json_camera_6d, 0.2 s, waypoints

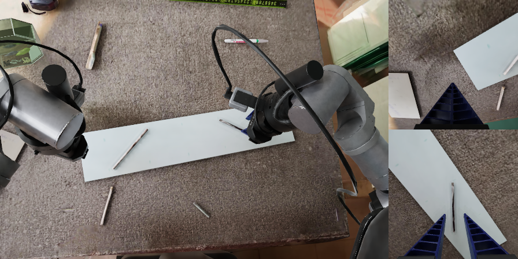R 132 -13 861, -40 14 91, 37 -88 30, 36. L -295 52 768, -19 25 95, 94 34 9, 0. Camera 841, 18 -25 -95
{"right": {"position": [0.132, -0.013, 0.861], "rotation": [-0.838, -0.454, -0.301, 0.370, -0.880, 0.298], "gripper": 0.036}, "left": {"position": [-0.295, 0.052, 0.768], "rotation": [0.301, -0.906, 0.298, 0.935, 0.342, 0.093], "gripper": 0.000}}

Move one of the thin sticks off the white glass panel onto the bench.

{"right": {"position": [0.130, -0.010, 0.870], "rotation": [-0.838, -0.455, -0.302, 0.371, -0.880, 0.296], "gripper": 0.024}, "left": {"position": [-0.295, 0.052, 0.768], "rotation": [0.302, -0.906, 0.298, 0.935, 0.342, 0.094], "gripper": 0.000}}
